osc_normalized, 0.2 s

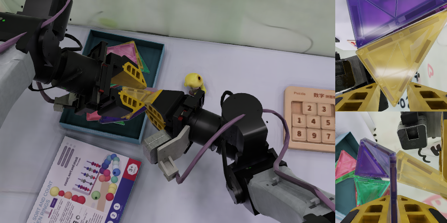R 319 59 144, 37 91 -18, 32 6 95, 5. L 312 75 199, 2 -81 -58, 100 3 -1, 28. Camera 56 -2 817, 35 4 -94, 11 -99 0

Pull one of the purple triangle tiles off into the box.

[0.000, 0.000, 0.000, 0.000, 0.000, 0.000, 1.00, 0.010, 0.023, 0.043, 0.000, 0.000, 0.000, 0.73]
